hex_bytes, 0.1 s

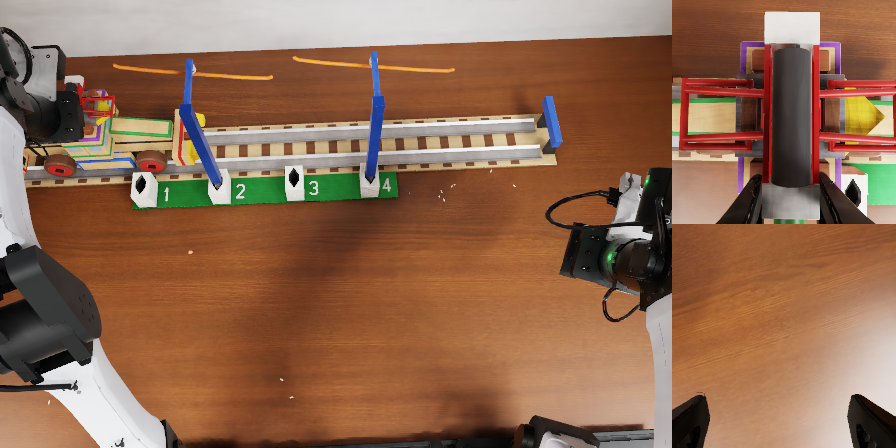R 346 708 236, 11 92 36, 96 0 -29, 68. L -405 718 455, -5 88 47, 100 1 9, 26. Camera 899, 0 93 37, 100 0 0

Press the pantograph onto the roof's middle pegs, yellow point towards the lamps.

80080080080080080044B8138047E17F68158028DC
